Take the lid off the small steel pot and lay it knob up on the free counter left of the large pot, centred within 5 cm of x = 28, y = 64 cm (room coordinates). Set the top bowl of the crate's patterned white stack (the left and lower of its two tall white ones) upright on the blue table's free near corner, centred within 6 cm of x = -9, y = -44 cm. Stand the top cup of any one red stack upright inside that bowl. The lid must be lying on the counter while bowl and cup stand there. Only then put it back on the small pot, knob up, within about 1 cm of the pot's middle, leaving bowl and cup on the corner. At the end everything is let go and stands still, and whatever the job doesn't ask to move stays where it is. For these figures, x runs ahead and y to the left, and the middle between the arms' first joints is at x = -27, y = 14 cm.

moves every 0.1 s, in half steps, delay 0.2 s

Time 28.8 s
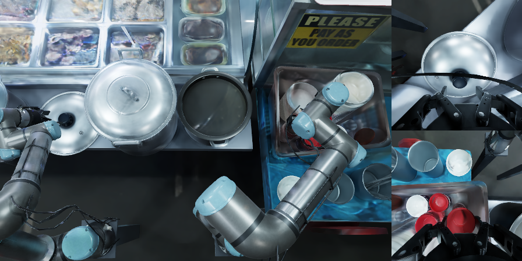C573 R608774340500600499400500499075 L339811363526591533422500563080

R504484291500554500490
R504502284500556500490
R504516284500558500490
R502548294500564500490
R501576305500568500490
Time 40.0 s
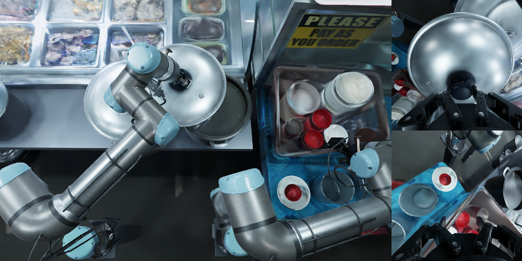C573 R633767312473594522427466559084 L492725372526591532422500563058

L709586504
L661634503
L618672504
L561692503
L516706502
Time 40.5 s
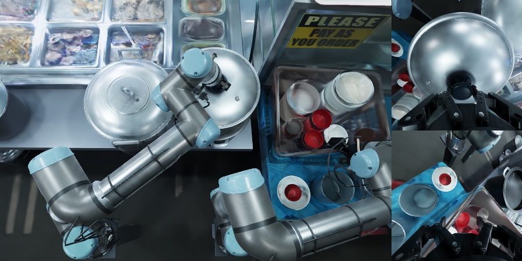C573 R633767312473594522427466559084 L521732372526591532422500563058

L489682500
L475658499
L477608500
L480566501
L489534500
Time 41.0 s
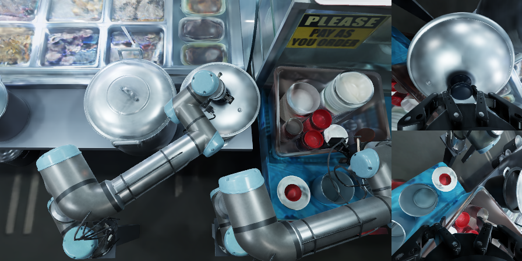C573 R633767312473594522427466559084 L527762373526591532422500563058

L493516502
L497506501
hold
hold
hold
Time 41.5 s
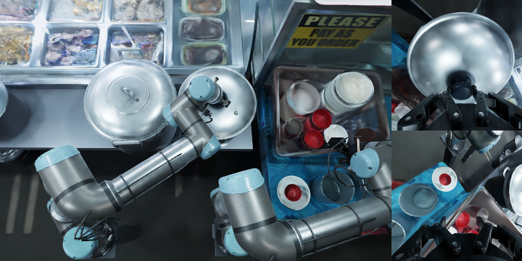C573 R633767312473594522427466559084 L525768372526591532422500563058

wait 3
L496512501
L492526499
L489534500
L490538498
L492536499
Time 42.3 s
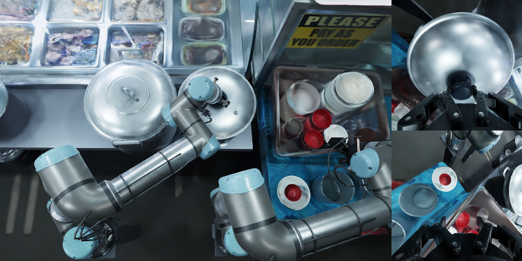C573 R633767312473594522427466559084 L525770373526591532422500563058

L496534501
L498526499
L498520499
L500516500
L500512500
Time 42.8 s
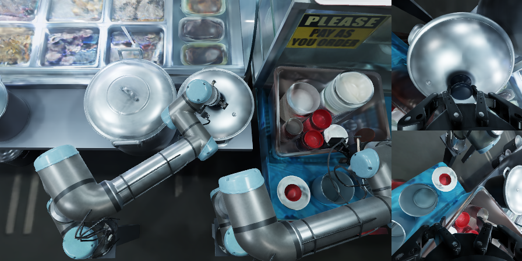C573 R633767312473594522427466559084 L524774373527591533422500563058

L500510500
L500508500
L500508500
L500506500
hold
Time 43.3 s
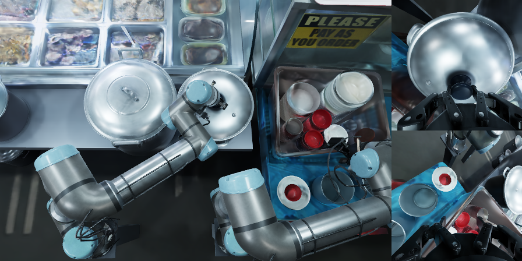C573 R633767312473594522427466559084 L524775373526591533422500563058

hold
hold
hold
hold
L500496500501500498530
L500496500501500498530
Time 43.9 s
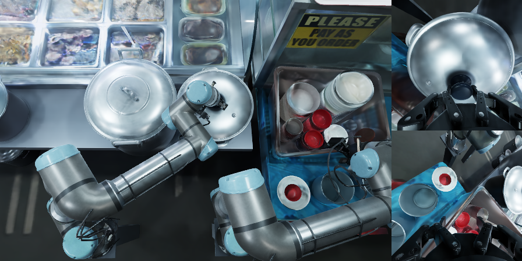C573 R633767312473594522427466559084 L524776373526591532422500563058

L493474491500500500530
L487450483500500500530
L477416470500500500527
L469390461500500500511
L467382456
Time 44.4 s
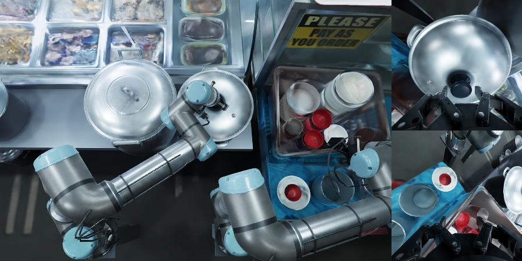C573 R633767312473594522427466559084 L523774372526591532422500563082

L467384456
L476414468
L485442477
L492466486
L496482492
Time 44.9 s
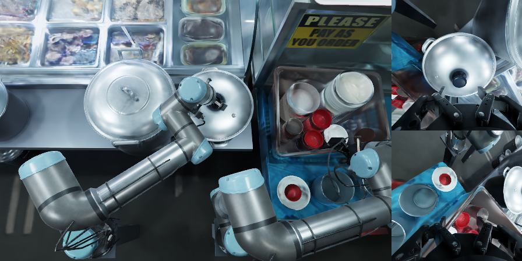C573 R633767312473594522427466559084 L518758366527591532422500563087

L499490496
L501494498
hold
hold
hold
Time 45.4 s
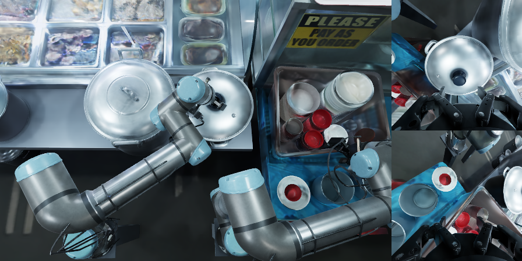C573 R633767312473594522427466559084 L518755365526591532422500563087

hold
hold
hold
hold
hold
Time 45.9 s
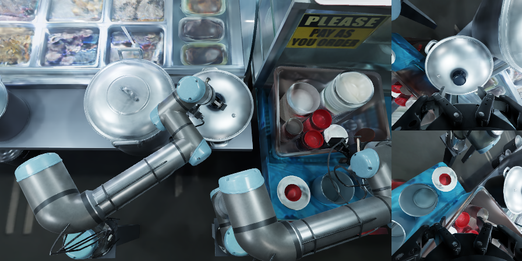C573 R633767312473594522427466559084 L518755365527591533422500563087

hold
hold
hold
hold
hold
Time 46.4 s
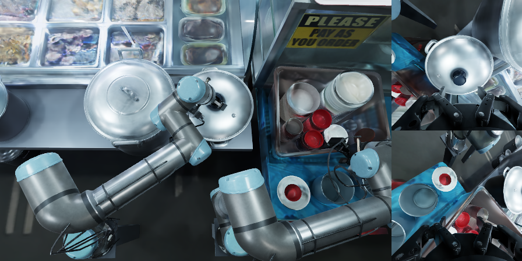C573 R633767312473594522427466559084 L518755365527591533422500563087

hold
hold
hold
hold
hold
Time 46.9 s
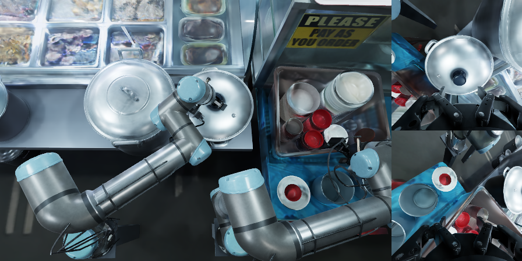C573 R633767312473594522427466559084 L518755365527591533422500563087

done
